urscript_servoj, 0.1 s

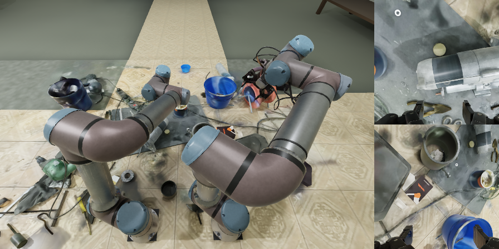R joints 50 -94 87 -89 -67 4, 523 -335 416, 33 22 -92, 60 70 39, 87. L joints 68 -75 93 -107 -76 -74, 611 172 204, 9 24 -97, -80 60 8, 59. Camera -124 -8 948, 63 -1 -77, -1 -100 0
servoj([0.8727, -1.6466, 1.5104, -1.5449, -1.1701, 0.0661]) # right
rq_move(2) # right
servoj([1.1842, -1.3126, 1.6262, -1.8688, -1.3179, -1.2993]) # left
rq_move(83) # left

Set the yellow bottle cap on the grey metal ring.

servoj([1.0468, -1.2766, 1.8276, -2.0582, -1.2994, -1.5383]) # left
rq_move(85) # left
